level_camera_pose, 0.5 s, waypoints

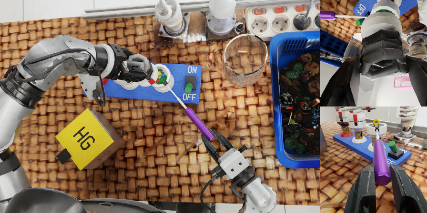R -31 769 52, -62 9 78, 78 1 62, 18. L -173 667 194, 49 86 10, -54 22 81, 52. Camera 853, -18 97 15, 98 18 0
R492692263438509578578501562018 L457667298549586510446522581052

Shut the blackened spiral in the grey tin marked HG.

R492692263438509578578501562003 L450664287554584511447523582040
